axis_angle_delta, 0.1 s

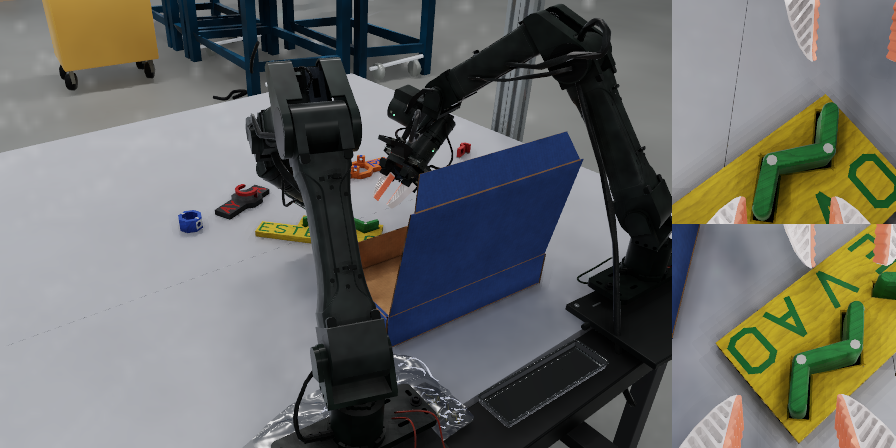R 393 -59 73, -5 74 -67, 100 3 -4, 38. L 420 30 71, 2 -74 -67, -100 -6 5, 33. Camera -404 589 625, 71 -48 -51, -56 -83 0

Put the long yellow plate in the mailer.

right position: 3.0 -2.1 0.7; rotation: -0.49 0.18 -0.86 11.7; gripper: 4.8
left position: 0.6 0.5 0.3; rotation: 0.38 0.58 0.73 10.8; gripper: 3.9
